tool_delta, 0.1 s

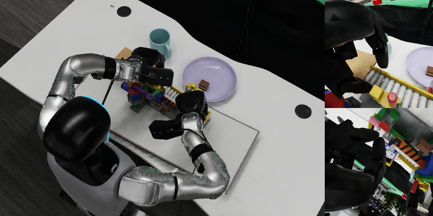R 85 1224 690, 17 97 17, -33 -10 94, 0, tips -7 82 126, -5 91 125, -48 45 62. L -20 1228 830, 13 99 -8, -58 1 -82, 36, tips 5 -66 132, 5 -107 131, -40 -46 63. Camera 1383, 0 86 50, 100 0 0

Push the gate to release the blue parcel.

R500500500t500500500 L495500493500500500507t500500500i500500500
